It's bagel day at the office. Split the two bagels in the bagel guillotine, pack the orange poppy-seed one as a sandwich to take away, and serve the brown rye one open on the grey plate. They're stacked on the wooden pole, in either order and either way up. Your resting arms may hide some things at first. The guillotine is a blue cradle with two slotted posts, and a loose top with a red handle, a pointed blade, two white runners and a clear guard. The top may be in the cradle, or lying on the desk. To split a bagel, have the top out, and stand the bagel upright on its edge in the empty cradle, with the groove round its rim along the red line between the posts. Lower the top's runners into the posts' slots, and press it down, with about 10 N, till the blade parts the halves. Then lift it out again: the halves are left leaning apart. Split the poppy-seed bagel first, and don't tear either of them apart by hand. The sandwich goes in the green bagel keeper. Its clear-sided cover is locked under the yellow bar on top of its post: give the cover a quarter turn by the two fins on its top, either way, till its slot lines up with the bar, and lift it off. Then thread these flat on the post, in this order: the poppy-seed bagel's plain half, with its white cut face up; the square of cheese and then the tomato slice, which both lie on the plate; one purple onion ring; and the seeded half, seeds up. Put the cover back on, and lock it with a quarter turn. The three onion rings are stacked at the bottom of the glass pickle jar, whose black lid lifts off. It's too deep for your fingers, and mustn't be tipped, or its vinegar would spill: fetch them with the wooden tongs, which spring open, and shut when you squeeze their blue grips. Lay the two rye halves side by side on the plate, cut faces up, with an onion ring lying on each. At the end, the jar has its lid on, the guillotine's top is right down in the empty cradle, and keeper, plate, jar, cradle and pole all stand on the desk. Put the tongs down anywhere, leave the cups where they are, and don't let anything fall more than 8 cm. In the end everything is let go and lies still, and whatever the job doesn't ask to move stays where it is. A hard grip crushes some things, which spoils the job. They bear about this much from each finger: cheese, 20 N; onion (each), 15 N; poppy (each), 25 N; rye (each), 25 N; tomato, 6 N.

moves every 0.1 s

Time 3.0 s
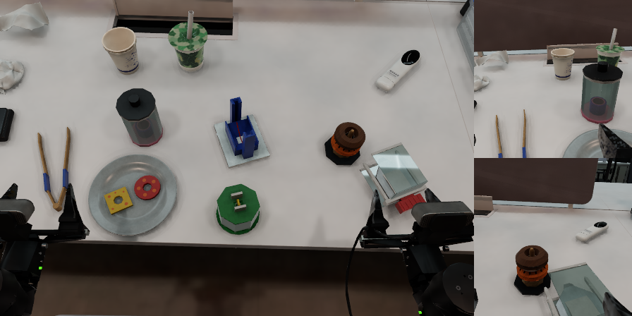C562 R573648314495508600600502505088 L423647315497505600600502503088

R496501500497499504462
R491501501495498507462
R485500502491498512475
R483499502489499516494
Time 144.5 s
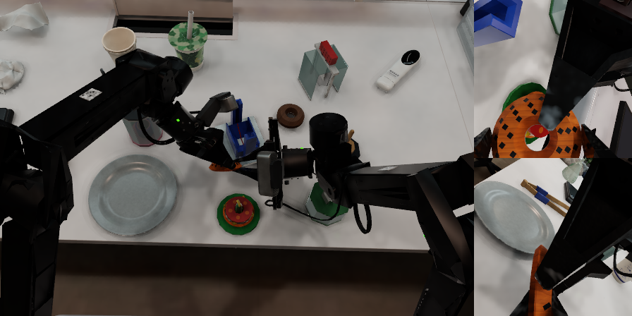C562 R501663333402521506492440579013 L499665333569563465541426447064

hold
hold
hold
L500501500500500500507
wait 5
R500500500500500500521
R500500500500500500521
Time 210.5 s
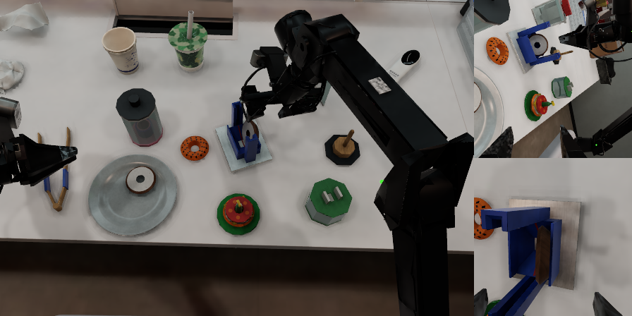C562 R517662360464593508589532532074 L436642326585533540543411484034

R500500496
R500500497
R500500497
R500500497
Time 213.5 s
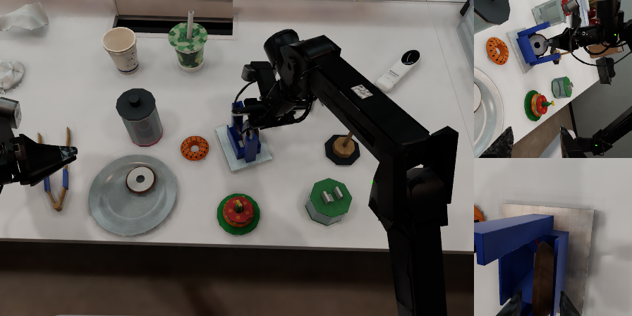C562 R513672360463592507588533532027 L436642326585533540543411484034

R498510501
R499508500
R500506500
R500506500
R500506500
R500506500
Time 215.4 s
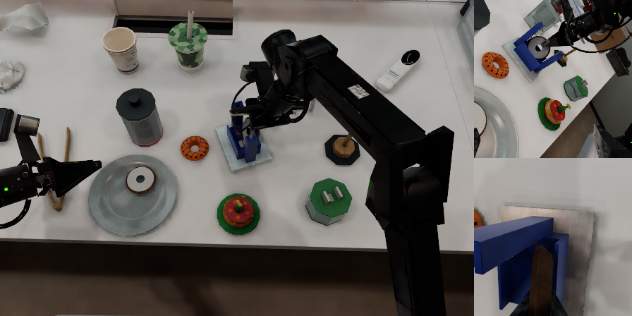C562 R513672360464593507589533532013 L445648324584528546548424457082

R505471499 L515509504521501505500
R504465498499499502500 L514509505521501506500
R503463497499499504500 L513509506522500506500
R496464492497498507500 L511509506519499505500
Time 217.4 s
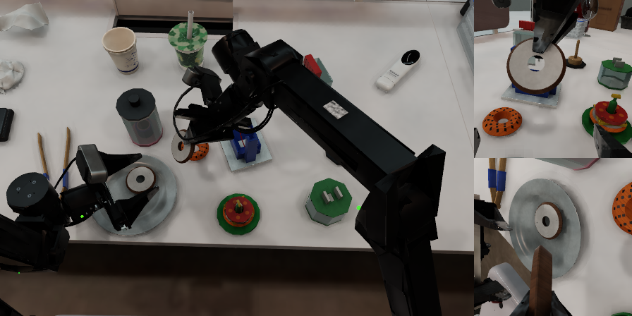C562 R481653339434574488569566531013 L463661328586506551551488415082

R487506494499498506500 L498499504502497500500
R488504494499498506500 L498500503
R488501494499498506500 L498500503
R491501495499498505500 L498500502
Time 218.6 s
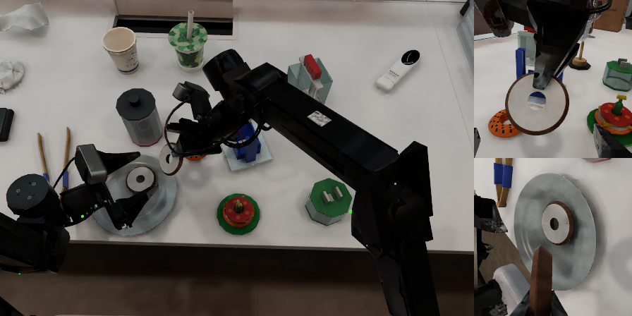C562 R475660336429569484563572530013 L463661329585505553553490416082

R498496498
R498496498
R499497499
hold
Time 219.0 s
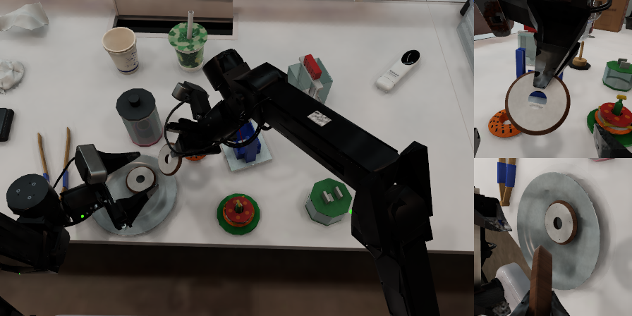C562 R474660336428568483562573530013 L463661329585505553553490416082

hold
hold
hold
L504500503
L509501506
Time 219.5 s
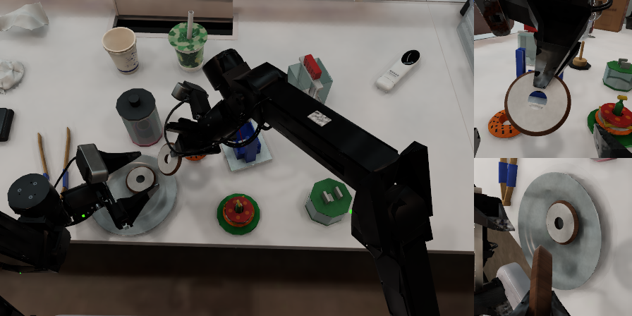C562 R474660336428567483561573530013 L464661329585505553553490416082

L513501509501501500500
L514501509
L512500508
L507500505
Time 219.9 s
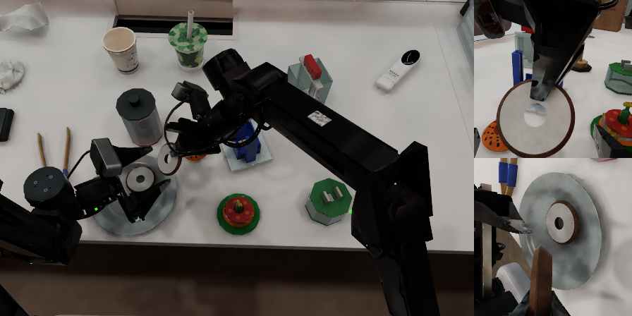C562 R474659336428567483561573530013 L468662332585505552552490415082

L506500505
L506500505
L507500505
L507500504
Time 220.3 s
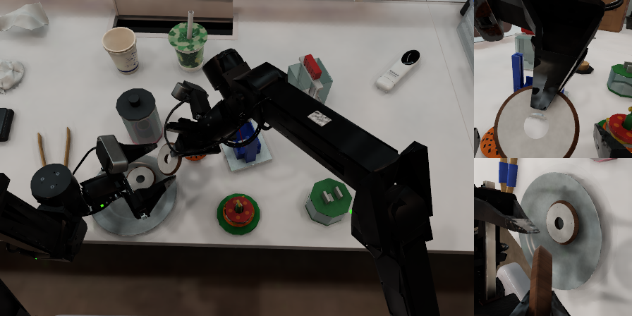C562 R474659336428567483561573530013 L471661334585505552552491415082

L507500504
L507501504
L504501503
L502501501
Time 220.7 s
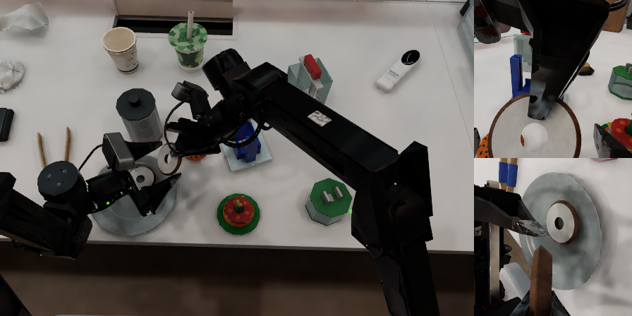C562 R474659336428567483561573530013 L473661335585505552552491415082

hold
hold
L500501500500501500478
L500501500500500500478
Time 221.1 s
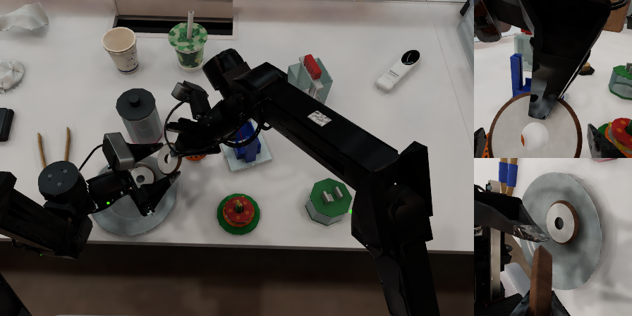C562 R474659336428567483561573530013 L473662335585505552553491415073

L501499500501501500487
hold
hold
hold
L500499500500500500506
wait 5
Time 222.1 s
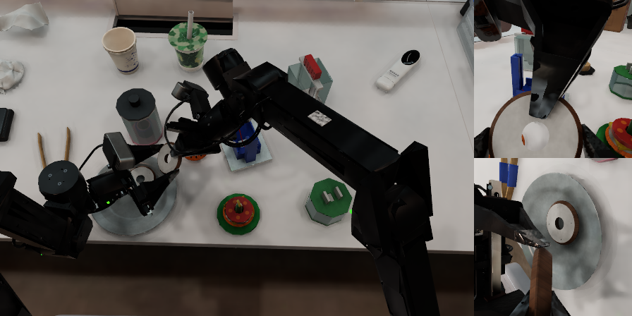C562 R474659336428567483561573530013 L473662335585505552553491415064

R500501500500501500522
R500501500500501500522
R500500500500501500514
hold
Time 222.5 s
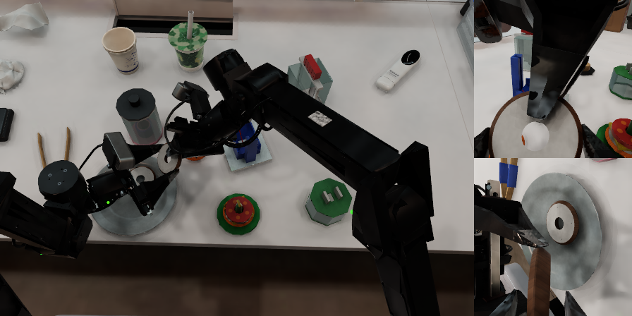C562 R474659336428567483561573530033 L473662335585505552553491415064

hold
hold
hold
R506495501
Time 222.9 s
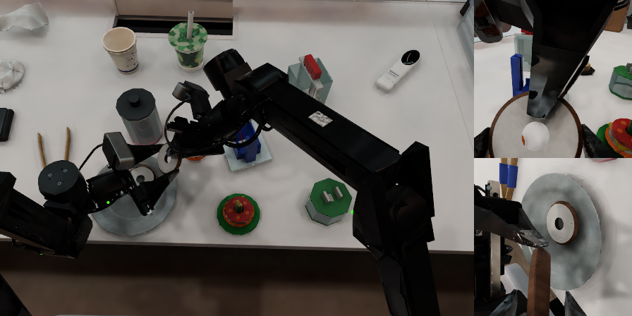C562 R474659336428567483561573529033 L473662335585505552553491415064

R512489503
R523483505503500498500 L495501497
R531480509505501497500 L490500494
R524484508505501497500 L491499494
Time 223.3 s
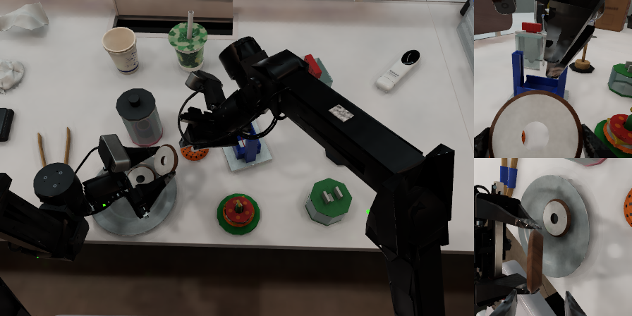C562 R482653338429569487563571531033 L470662334585505553553490416064

R525490510507502495500 L490499494499499503500
R530494513509503493500 L486500492496497507500
R535492516511504492500 L483503491494495509500
R525496512507503495500 L490507494495497506500
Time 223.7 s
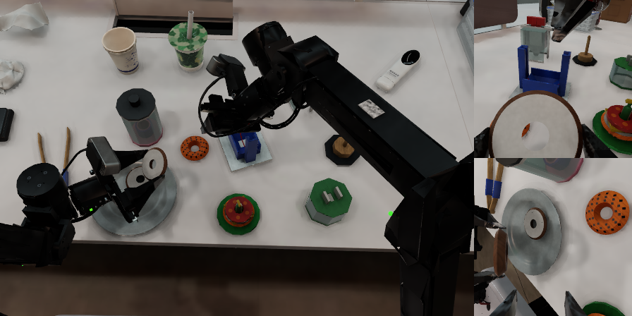C562 R492649344433574499569563536033 L466660331583512555556491418064

R524499511507503495500 L490509494494496507500
R528500513508503493500 L486508493493494509500
R534496519512504492500 L483509491492493511500
R525497515508503495500 L489510494493496508500
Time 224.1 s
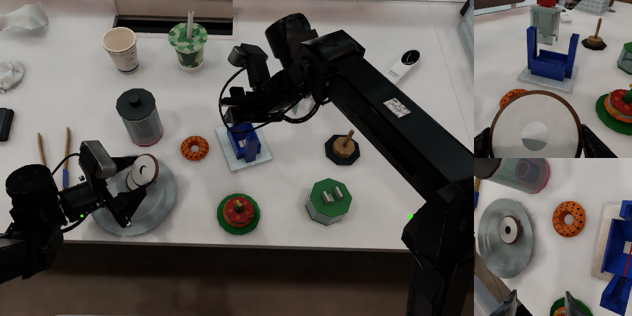C562 R502647349439578510575554538033 L461662328577524559562491422064

R523499514508502495500 L490511494493496508500
R527500516509502494500 L487510493493494510500
R533497521512504492500 L484510492492493512500
R524498516509503495500 L489509495494496508500
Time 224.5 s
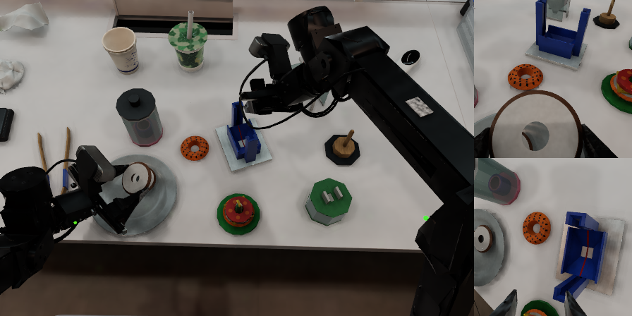C562 R512647355445581521580544541033 L457665325570537561568491427064

R523499515508502495500 L490511494494496508500
R527500518509503494500 L488511494493495509500
R534499523512504492500 L485512493492493511500
R524499517509503494500 L490510495494496508500
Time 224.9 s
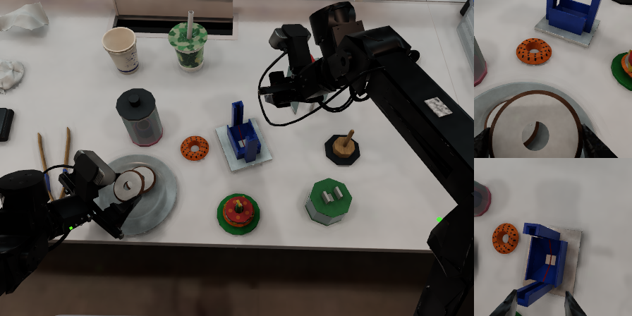C562 R522646361452581533585534541033 L453668323562549562573493432064

R522500516508502495500 L491511495494496508500
R526501519509503494500 L491513495494495509500
R534501524512504492500 L489515493493493511500
R524500518509503494500 L492511496495496508500
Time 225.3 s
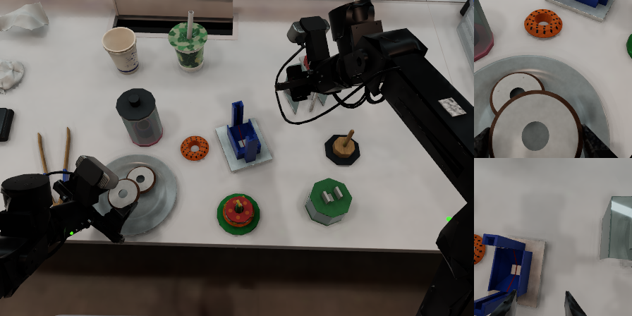C562 R531646368459580543588523541033 L450672320552560561578496438064

R521500518509503495500 L494512497494496508500
R525501521510503494500 L495515498494495509500
R529502524511504493500 L494517498493494510500
R524501519509503494500 L495513499494495508500
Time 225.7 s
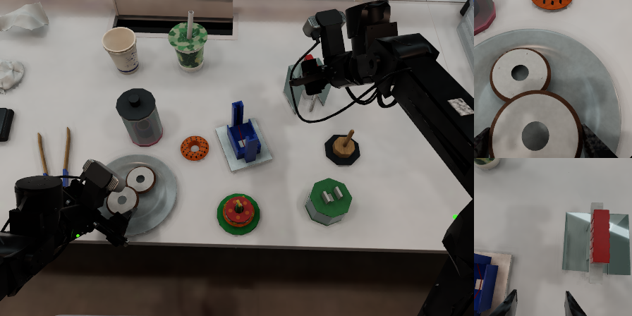C562 R540647375466577554591513539033 L448677319542569559581500442064

R515504517507502495500 L497506500497497504500
R511506517506502496500 L498502501
R510508517506502496500
R509510514504502496500
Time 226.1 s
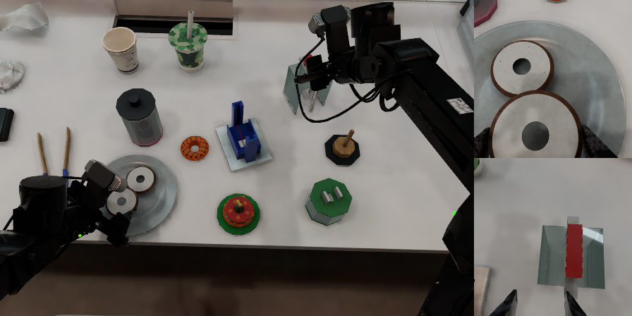C562 R543648379470574560592506538033 L448678319540571558582501443064

R509508512504502497500
R508506510503502498500
R507506509503501498500
R507507509503501497500
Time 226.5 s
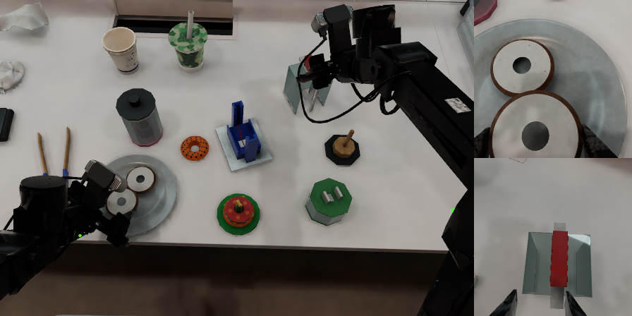C562 R545649382472572564593503537033 L448679319539571558582501443064

R507507509502501497500
R506507509502501498500
R505505506
R503503505
